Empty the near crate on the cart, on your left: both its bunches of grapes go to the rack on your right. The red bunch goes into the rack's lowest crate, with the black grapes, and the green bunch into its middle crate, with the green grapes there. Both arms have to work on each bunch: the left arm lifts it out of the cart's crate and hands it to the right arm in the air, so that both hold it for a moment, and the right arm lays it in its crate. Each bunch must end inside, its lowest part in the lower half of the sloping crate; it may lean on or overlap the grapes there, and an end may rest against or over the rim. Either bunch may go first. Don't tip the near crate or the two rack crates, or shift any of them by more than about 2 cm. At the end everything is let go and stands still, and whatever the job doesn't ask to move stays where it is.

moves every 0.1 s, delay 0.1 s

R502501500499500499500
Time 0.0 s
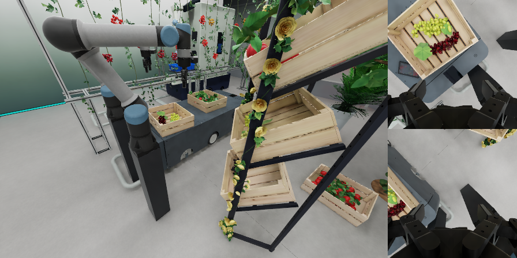C533 R487564469500600499499499400085 L405562564501600502499502400085

R508503499498501496500
R517507497496502492500
R526510495494503488500
R532511495492503484500
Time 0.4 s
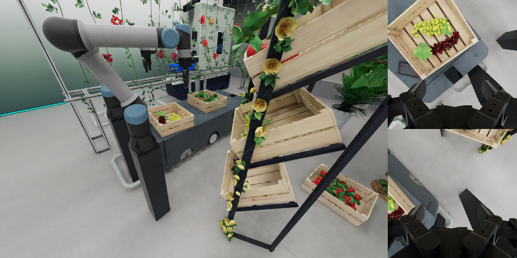C533 R491564468507600496497497400085 L405562564501600502499502400085

R535510495492505480500
R536508496493506478500
R535505496494508476500
R532501497495508475500
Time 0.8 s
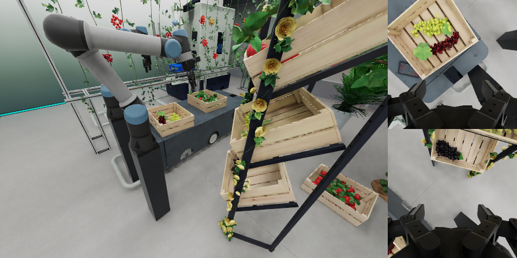C533 R505567466532594486488490401085 L405562564501600502499502400085

R527497497496509475500
R522494497497509476500
R516492497499509478500
R510492496500508480500
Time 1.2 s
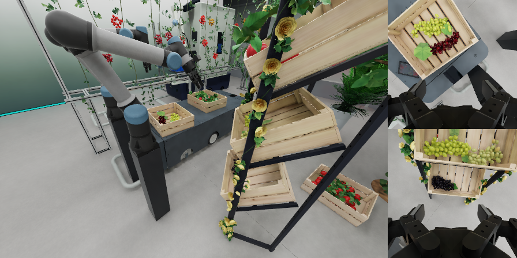C533 R515564465558578477474491404085 L405562564501600502499502400085

R506492496501507483500
R503495497501505487500
R501498498501503492500
R499501499500501497500
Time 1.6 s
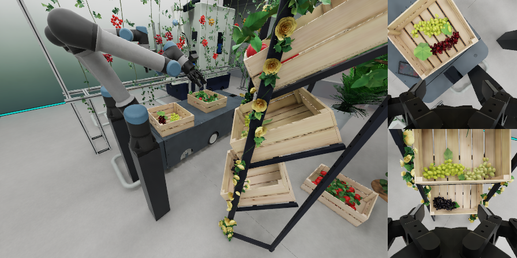C533 R517561464571565473465499406085 L405562564501600502499502400085

R498503499
R498503500
R499503500
R499502500
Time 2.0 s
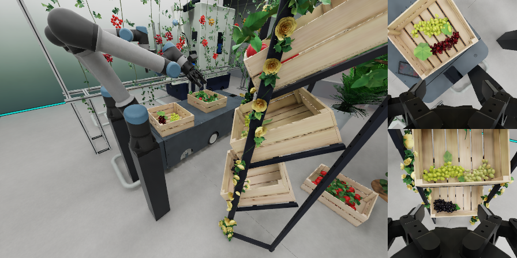C533 R517561464572564473464500407085 L405562564501600502499502400085

R499502500
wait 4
L502502501
L506506504500503501500
L513513508500506501500
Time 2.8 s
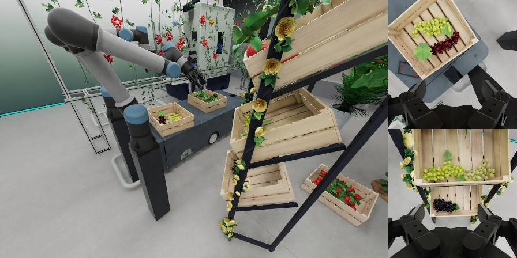C533 R517561464572564473464500407085 L406562564501600502499502400085

L519520514500510502500
L524528518500512503500
L527536522499515504500
L529544525499517504500
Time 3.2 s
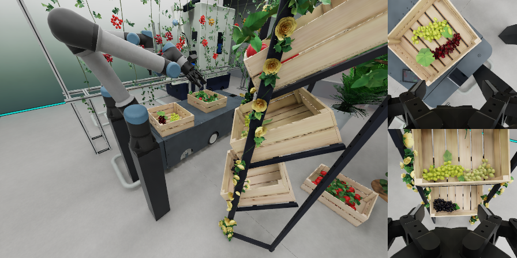C533 R517561464572564473464500407085 L413570569498600502486502401085

L530552529498520504500
L528560531498521504500
L525568532497523505500
L520574532497523505500
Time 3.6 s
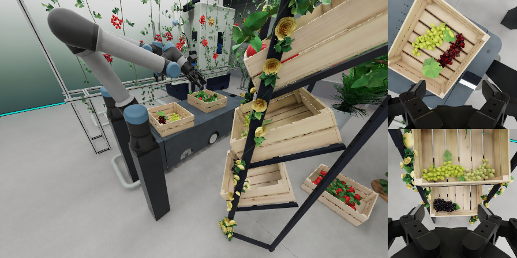C533 R517561464572564473464500407085 L424588580494600501462499408085

L515579532496524505500
L509582530496524505500
L502584528495524505500
L496585525495524504500
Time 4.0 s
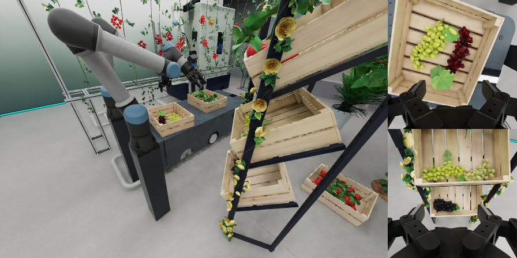C533 R517561464572564473464500407085 L431616591489599499436492424085

L490584522495523504500
L486582518495522504500
L482577514495521504500
L479571511494519503500
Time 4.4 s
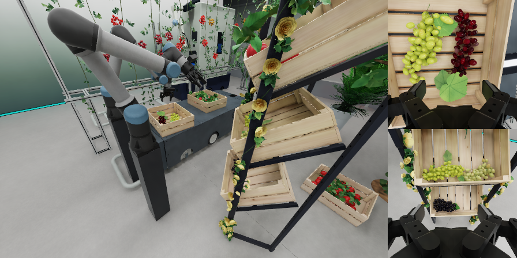C533 R517561464572564473464500407085 L428646599484599497417485446085

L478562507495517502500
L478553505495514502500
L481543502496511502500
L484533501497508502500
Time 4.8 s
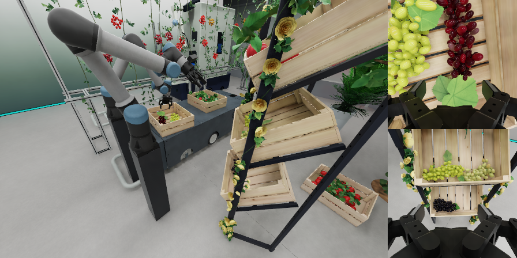C533 R517561464572564473464500407085 L421667602481598495408480465085

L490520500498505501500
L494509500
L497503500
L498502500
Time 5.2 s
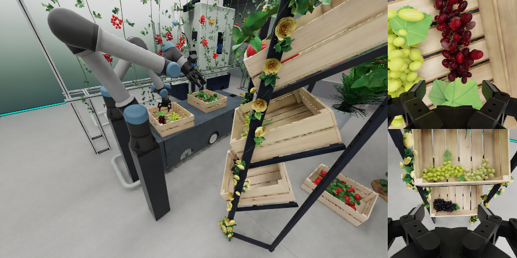C533 R517561464572564473464500407085 L418674602479598494407478472085

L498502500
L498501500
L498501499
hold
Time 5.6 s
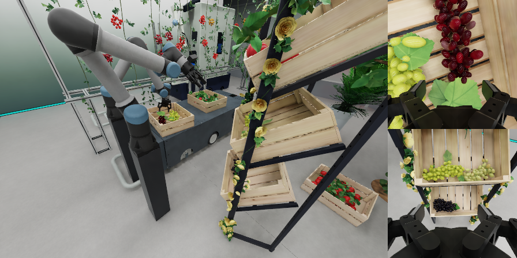C533 R517561464572564473464500407085 L418674602479598494407478472085

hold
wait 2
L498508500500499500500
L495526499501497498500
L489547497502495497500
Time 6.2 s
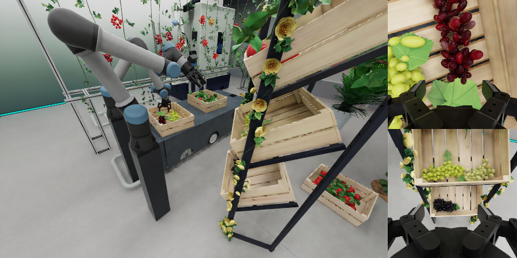C533 R517561464572564473464500407085 L418676602479598494407479471085

L484559494503494496500
L482556493502494496500
L485540494502495497500
L492518497
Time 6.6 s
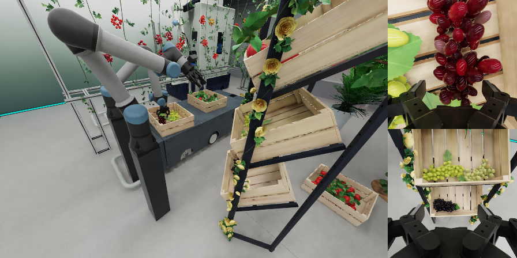C533 R517561464572564473464500407085 L412695601484599496408484464085

L497504499
hold
hold
hold
L501499500500500500460
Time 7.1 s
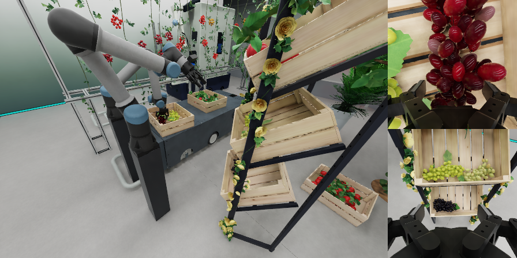C533 R517561464572564473464500407085 L411698600485599496409485462085

L501499500500500500460
L501499500500500500460
L501499500500500500460
L501500500500500500460
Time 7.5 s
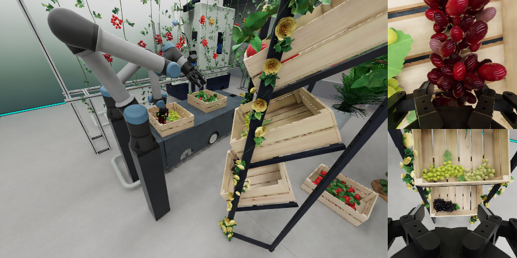C533 R517561464572564473464500407085 L411698600485599496409485462059

L501500500500500500460
L501500500500501500460
L501500500500501500460
L502487501500500500490
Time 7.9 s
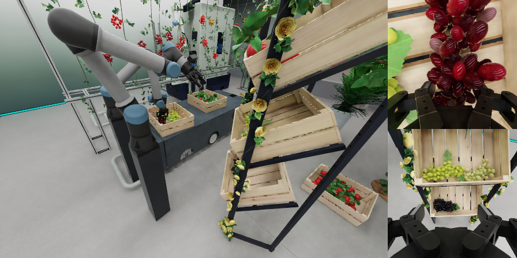C533 R517561464572564473464500407085 L411698600485599496409484462057

L503475501
L505457501499498499490
L507448501499497499460
L511440499499494498460
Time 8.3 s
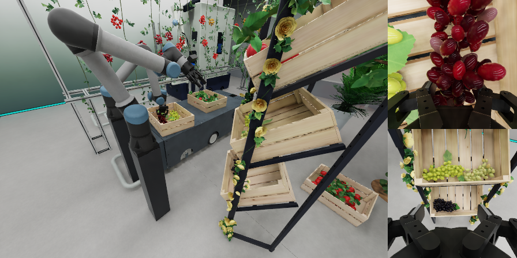C533 R517561464572564473464500407085 L412688600485599495409484461055

L514439497499493499460
L520440493498491498490
L524441491498490498490
L530444488498487497490
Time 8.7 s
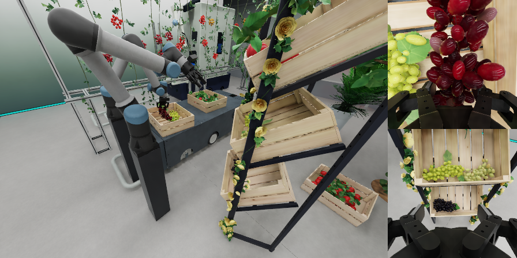C533 R517561464572564473464500407085 L417667598487599492413485453054

L534446486497486497490
L539450484497483497490
L542453482496482496490
L545456480496481496490
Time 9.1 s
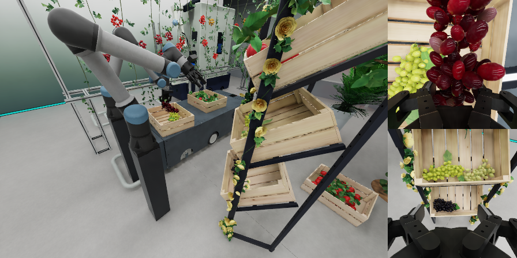C533 R517561464572564473464500407085 L428648593492599486423485438054

L546457479496481496490
L546457479496481497490
L546456479496480496490
L545457480496481496490
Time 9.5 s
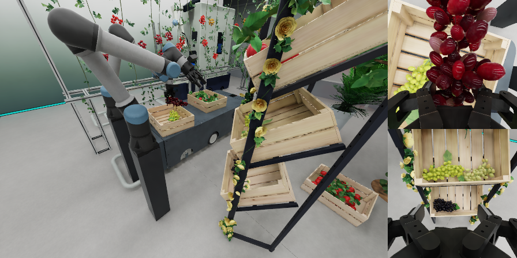C533 R517561464572564473464500407085 L444633586500598480440484422054

L544458480497481496490
L538464483497484497490
L533469485497487497490
L519482492498493498490
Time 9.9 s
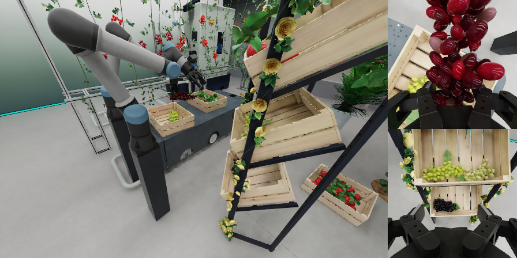C533 R517561464572564473464500407085 L458620579509597477459482411054

L510490496
L503497499
L502497500
L502497500
L502497500
L502498500
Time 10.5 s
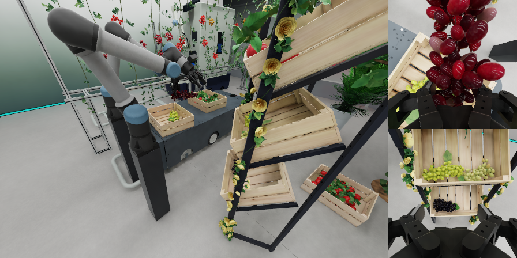C533 R517561464572564473464500407085 L461617577511596476462482409054

hold
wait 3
R501503505502500500500
R501509520507498500500
R501518543515496499500
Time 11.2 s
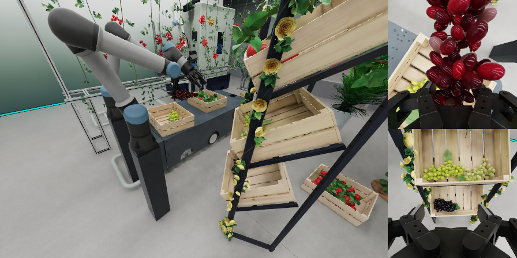C533 R517562465572565474465501406085 L461616577512596476462482409053

R498527566522493500500
R491534584528491501500
R481538597532489504500
R469540605535488507500
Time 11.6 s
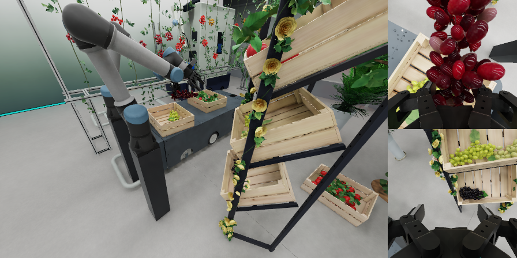C533 R515572489573569499473528408085 L461616577512596476462482409053

R456540607535487511500
R443538603534487514500
R433535594532487516500
R427531581529487517500
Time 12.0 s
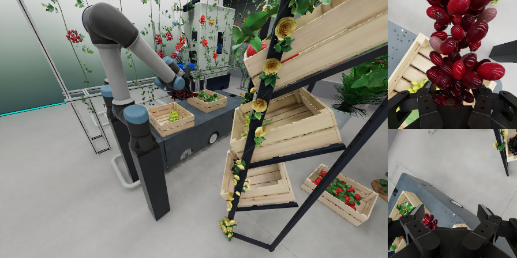C533 R499586527560569541480562424085 L461616577512596476462482409053

R427526566524487517500
R434520551519489516500
R447515535513491513500
R466509520508494508500
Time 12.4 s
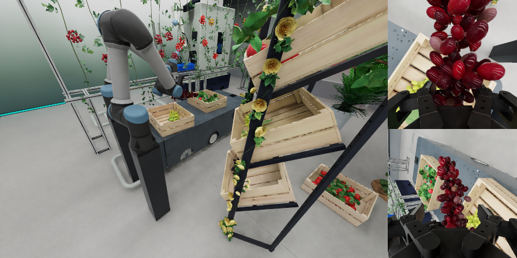C533 R474595551537563568476577442085 L461616577512596476462482409053

R484504508503497503500
R496501502
hold
hold
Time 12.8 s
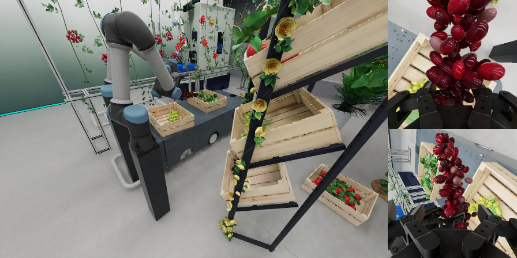C533 R468596554532562572474579444085 L461616577512596476462482409053

hold
R507507512
R520527537500500499500
R531549559500499498500
R527550554
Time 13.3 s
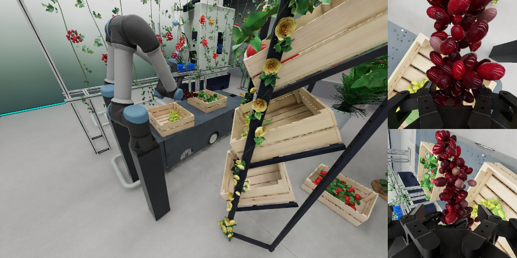C533 R472602562532561572475579444085 L461616577512596476462482409053

R514529528
R503508507
hold
hold
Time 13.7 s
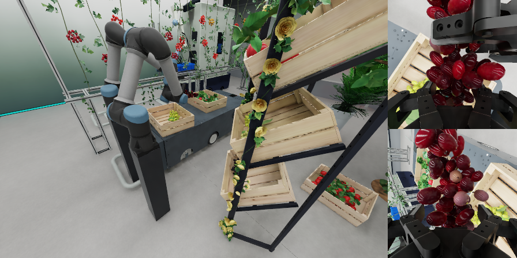C533 R477612572532561572476579444085 L461616577512596476462482409053

hold
R500499501500500499460
R500499501500500499460
R500499501500500499460
R501500500500500500460
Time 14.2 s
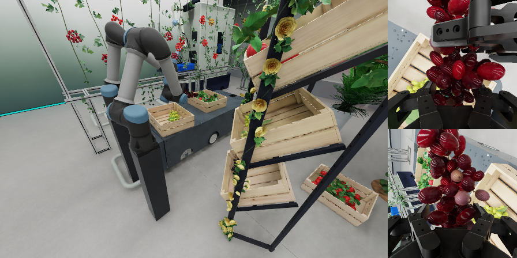C533 R477612572532561572476579444064 L462616577512596476462482409053

R500499497500500500460 L499501499
R500499499500500500460
R499500498500500500460 L499501499
R500500500500500500460
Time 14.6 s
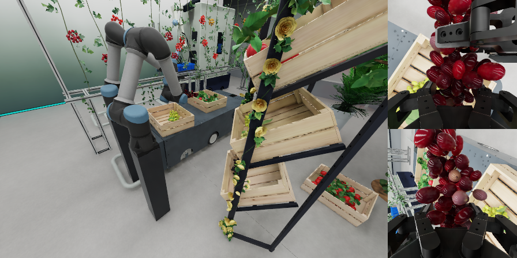C533 R477612571533561572476579444057 L462616577512596476462482409053

hold
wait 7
L499501500500500500532
L499501500500500500532
L499501500500500500532
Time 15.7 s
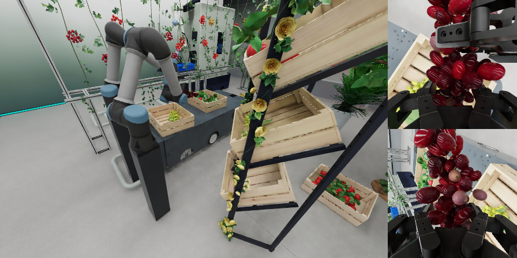C533 R477612571533561572476579444057 L462616577512596476462482409057

L500500500500500500524
L498487503500500500512
L497475506
L495458511
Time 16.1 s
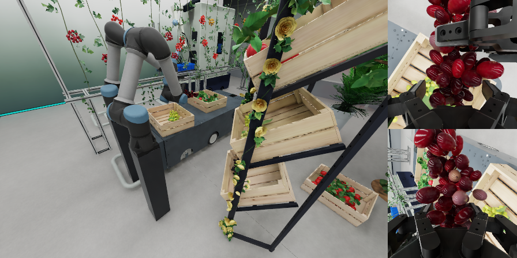C533 R477612571532561572476579444057 L461614578511596476462482409085

L494452513
L492450515
L492454514
L493461513
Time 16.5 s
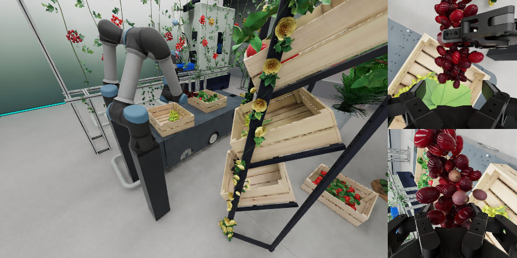C533 R477612571533561572476579444057 L458598582511596476462481409085

L494467511
L497481507
L500490503
L502497500
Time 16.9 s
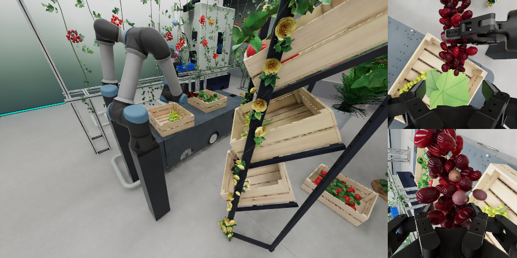C533 R477612571533561572476579444057 L456589585511596476462482409085

L502497500
L501498500
L501498500
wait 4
R506502497500502500490
R522509488501506501490
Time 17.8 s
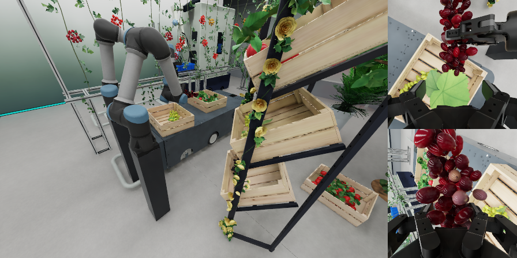C533 R477612571533561572476579444057 L456588585512596476462482409085

R546520473502513503490
R569532455503520505490
R584541437504526507490
R593546419505530507490
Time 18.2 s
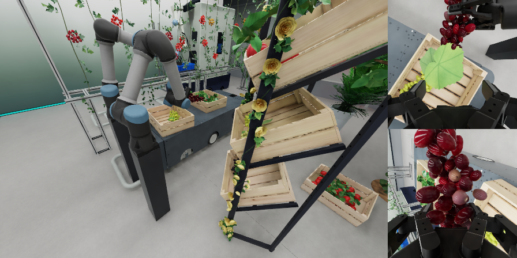C533 R495619560543560567464580452057 L456588585512596476462482409085

R594549401506534508490
R589549386507537508490
R577548374508540508490
R563544367509540506490
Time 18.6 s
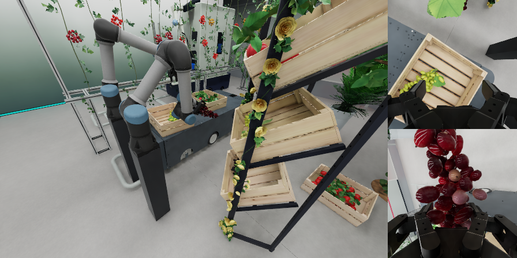C533 R528635524563560549441578479057 L456588585512596476462482409085

R547540364510540505490
R531534367511539504490
R515528376510537503490
R503522389509534502490
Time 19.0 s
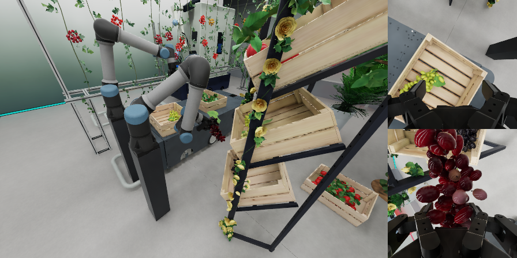C533 R545648476578560521437575521056 L456588585512596476462482409085

R495517405508529502490
R492512424507525501490
R491509444506518501490
R492506467504512500490
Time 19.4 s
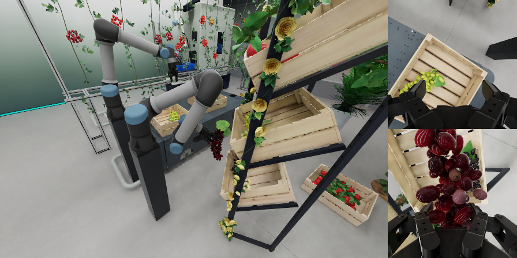C533 R544653443580560498449571549056 L456588585512596476462482409085

R495504485502505501490
R497502497
R499502500
R499502500
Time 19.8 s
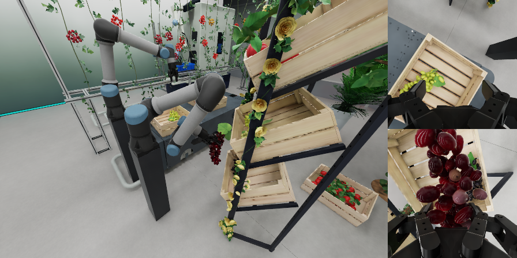C533 R543654437580560494452569554056 L456588585512596476462482409085

R499502500
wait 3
R503505500
R514517497503502500490
R530534493505504501490
R544550489508506502490
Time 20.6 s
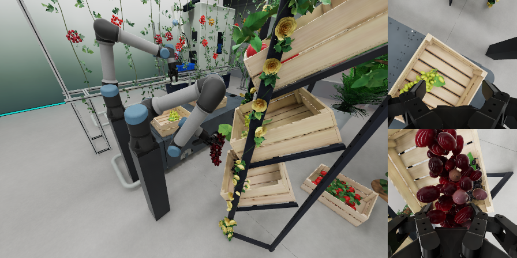C533 R546658436580560494453568556056 L456588585512596476462482409085

R555561486509506502490
R561567482511508502490
R564568480512508503490
R562565479512509503490
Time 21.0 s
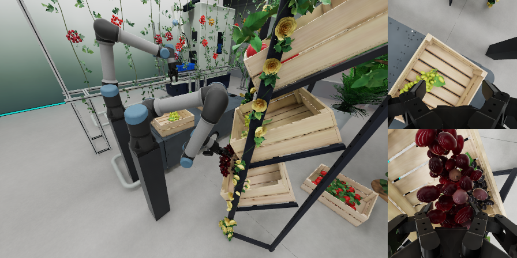C533 R566679431578563494457560567056 L456588585512596476462482409085

R557558479511508503490
R549549480509507502490
R538537484507505502490
R524524490504504501490
